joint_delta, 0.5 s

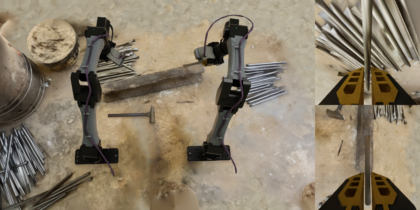R joints -10 126 119 -91 -31 -116, 403 -242 154, -4 53 -85, 97 22 9, 10. L joints -6 139 125 -74 0 113, 480 209 60, 5 0 -100, -87 50 -4, 10. Camera -82 -25 1248, 25 0 -97, -3 -100 0

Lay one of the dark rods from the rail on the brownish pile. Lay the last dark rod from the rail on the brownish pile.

R594481467622483704490 L505562522509501508490
